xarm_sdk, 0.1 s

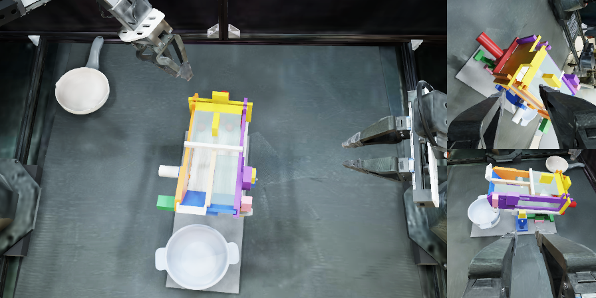R 29 -192 306, 8 87 -48, 100 -8 1, 20. L 197 66 238, -32 -64 -70, -51 -50 70, 39. Camera -173 -23 868, 35 2 -94, 2 -100 -1
right.set_servo_cartesian([29.4, -191.5, 305.8, 179.2, -61.0, 86.0])
right.set_gripper_position(294)
left.set_servo_cartesian([196.6, 66.3, 238.4, 135.0, -9.4, -35.9])
left.set_gripper_position(560)

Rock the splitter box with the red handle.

right.set_servo_cartesian([29.3, -191.5, 306.0, 179.3, -61.0, 86.0])
right.set_gripper_position(301)
left.set_servo_cartesian([223.7, 57.3, 189.2, 131.5, 10.1, -21.8])
left.set_gripper_position(528)
